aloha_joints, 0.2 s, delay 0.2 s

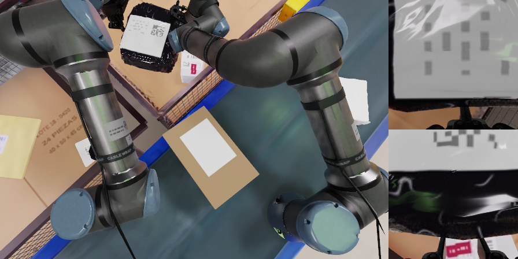R joints -57 -154 -61 -42 104 -46, 757 106 306, 5 32 -94, 99 -17 -1, 40. L joints -72 -150 -58 -66 83 117, 806 403 333, -2 -13 -99, -99 16 0, 0. Camera 75 -1 1147, 27 4 -96, 5 -100 -2
[-1.250, -2.609, -1.019, -1.145, 1.453, 2.051, 0.00, -0.999, -2.681, -1.069, -0.738, 1.822, -0.802, 0.45]

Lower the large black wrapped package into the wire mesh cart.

[-1.244, -2.686, -0.952, -1.145, 1.445, 2.063, 0.00, -0.985, -2.763, -0.975, -0.733, 1.826, -0.795, 0.45]
